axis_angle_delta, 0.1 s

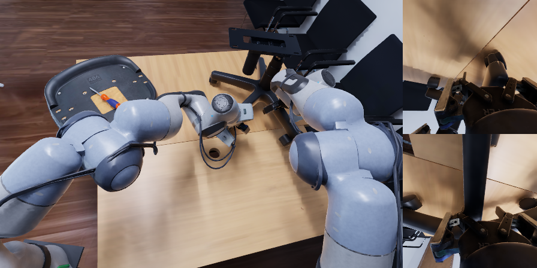R 751 -364 83, 28 23 -93, -57 82 2, 88. L 652 -204 57, 41 -33 -85, 60 80 -3, 88. Camera 13 -8 912, 54 -4 -84, 11 -99 12

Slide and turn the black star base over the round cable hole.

right position: -4.8 0.8 0.6; rotation: 0.72 -0.01 0.70 4.1; gripper: 8.8
left position: -5.9 -2.1 -0.1; rotation: 0.14 0.83 0.54 4.7
